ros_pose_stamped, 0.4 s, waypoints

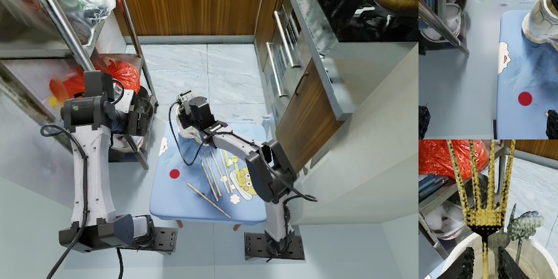R 468 140 166, 72 55 -42, 60 -80 0, 21. L 280 273 304, 48 0 -87, -2 -100 -1, 94. Camera -102 19 869, 52 1 -85, 5 -100 2
right_pose: {position: {x: 0.4676, y: 0.1405, z: 0.1665}, orientation: {x: -0.799, y: -0.267, z: -0.511, w: 0.171}}
right_gripper: {position: 0.0214}
left_pose: {position: {x: 0.2804, y: 0.2730, z: 0.3037}, orientation: {x: -0.968, y: 0.010, z: -0.250, w: 0.001}}
left_gripper: {position: 0.0940}

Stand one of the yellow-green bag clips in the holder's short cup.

right_pose: {position: {x: 0.4177, y: 0.0866, z: 0.1739}, orientation: {x: -0.876, y: -0.239, z: -0.396, w: 0.137}}
right_gripper: {position: 0.0222}
left_pose: {position: {x: 0.2803, y: 0.2730, z: 0.3038}, orientation: {x: -0.968, y: 0.010, z: -0.251, w: 0.001}}
